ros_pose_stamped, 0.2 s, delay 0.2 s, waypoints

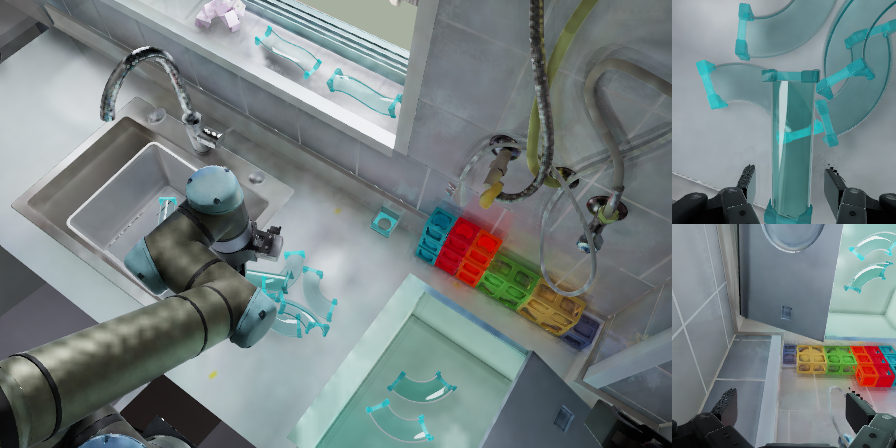R 377 -285 628, 48 -3 -87, 1 100 -3, 88. L 380 315 250, 0 0 -100, -93 -36 0, 59. Camera 166 -47 1156, 39 27 -88, 56 -83 0
right_pose: {position: {x: 0.3767, y: -0.2854, z: 0.6284}, orientation: {x: -0.002, y: 0.968, z: -0.017, w: 0.250}}
right_gripper: {position: 0.0876}
left_pose: {position: {x: 0.3801, y: 0.3149, z: 0.2502}, orientation: {x: -0.826, y: 0.564, z: 0.001, w: 0.001}}
left_gripper: {position: 0.0586}

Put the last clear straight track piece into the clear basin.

left_pose: {position: {x: 0.3789, y: 0.3148, z: 0.2448}, orientation: {x: -0.824, y: 0.567, z: 0.003, w: -0.002}}
